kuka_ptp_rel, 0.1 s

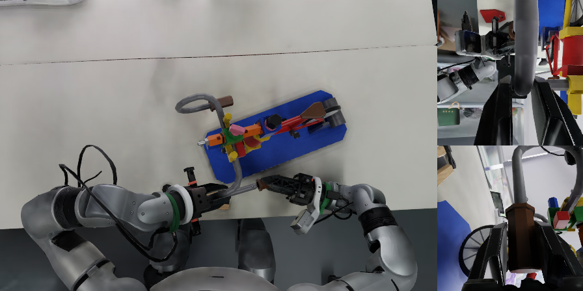R joints -33 -66 54 20 -62 -57 -65, 216 -93 108, 19 98 11, 8 -13 99, 21. L joints -73 61 -30 -41 53 -64 -28, 188 -9 197, 23 -74 -64, 95 32 -2, 12. Camera 176 -7 862, 15 2 -99, 3 -100 -1

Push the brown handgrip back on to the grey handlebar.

R: PTP_REL {A1 0.43, A2 -0.01, A3 -0.16, A4 -1.14, A5 0.90, A6 0.66, A7 1.24}
R: GRIP(0.0)
L: GRIP(0.0)
